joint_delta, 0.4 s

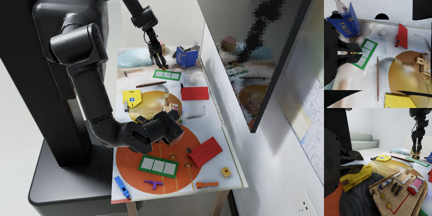R joints -19 -37 57 -86 -55 57 47, 154 -28 60, -49 74 -47, 37 -31 -88, 17. L joints -99 83 -148 -111 15 25 -12, 321 425 77, 33 -2 -94, -94 -13 -32, 7. Camera 194 -895 1032, 7 70 -71, 100 -9 0

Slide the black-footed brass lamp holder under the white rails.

R500500500500500500500500 L491379513478525674414545
